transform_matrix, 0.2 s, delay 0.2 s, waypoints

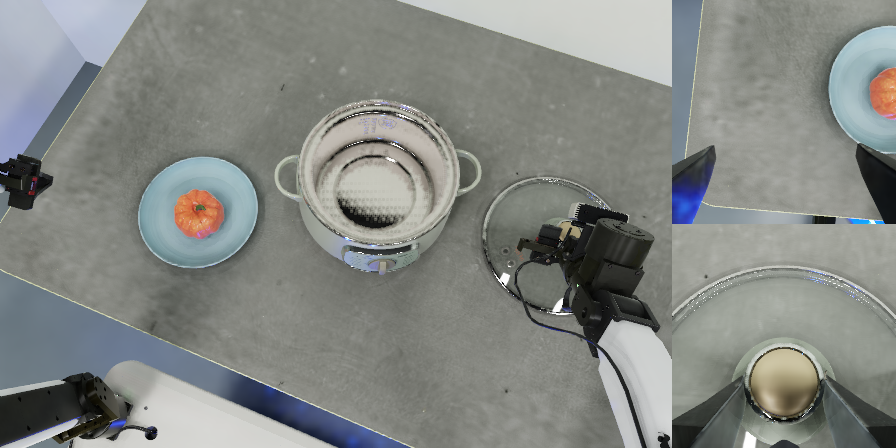R 499 -251 53, 65 6 -75, 10 -100 1, 45. L 246 478 221, 40 2 -92, 10 -99 2, 87. Camera 144 -5 802, 31 12 -94, 37 -93 0
right matrix: 0.751 0.098 0.653 0.499 0.079 -0.995 0.058 -0.251 0.656 0.008 -0.755 0.053; gripper: 0.045
left matrix: 0.912 0.099 0.397 0.246 0.097 -0.995 0.024 0.478 0.397 0.016 -0.917 0.221; gripper: 0.087

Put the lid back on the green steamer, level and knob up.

right matrix: 0.751 0.089 0.655 0.498 0.069 -0.996 0.055 -0.250 0.657 0.004 -0.754 0.099; gripper: 0.020
left matrix: 0.910 0.105 0.400 0.247 0.100 -0.994 0.033 0.478 0.401 0.010 -0.916 0.220; gripper: 0.088
